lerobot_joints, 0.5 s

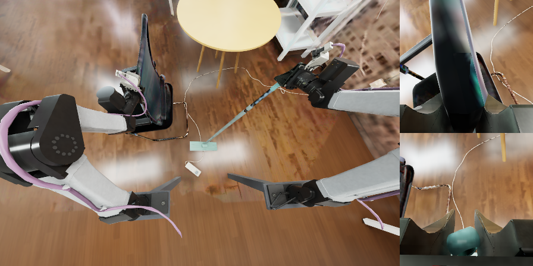R joints -12 116 62 32 -24 11, 527 -344 1006, 91 23 -35, 11 -94 -33, 22. L joints 9 126 51 64 21 21, 527 342 972, 96 -22 -17, -26 -92 -29, 19. Camera 134 81 1452, 28 -4 -96, -6 -100 2
{"right_j1.pos": -11.8, "right_j2.pos": 116.0, "right_j3.pos": 61.7, "right_j4.pos": 31.6, "right_j5.pos": -24.0, "right_j6.pos": 10.6, "right_grip.pos": 26, "left_j1.pos": 8.9, "left_j2.pos": 125.7, "left_j3.pos": 51.4, "left_j4.pos": 63.9, "left_j5.pos": 21.4, "left_j6.pos": 21.4, "left_grip.pos": 22}

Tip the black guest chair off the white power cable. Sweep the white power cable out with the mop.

{"right_j1.pos": -20.4, "right_j2.pos": 120.6, "right_j3.pos": 72.8, "right_j4.pos": 25.3, "right_j5.pos": -28.3, "right_j6.pos": -5.1, "right_grip.pos": 0, "left_j1.pos": 10.8, "left_j2.pos": 126.2, "left_j3.pos": 51.1, "left_j4.pos": 63.0, "left_j5.pos": 20.9, "left_j6.pos": 15.5, "left_grip.pos": 0}
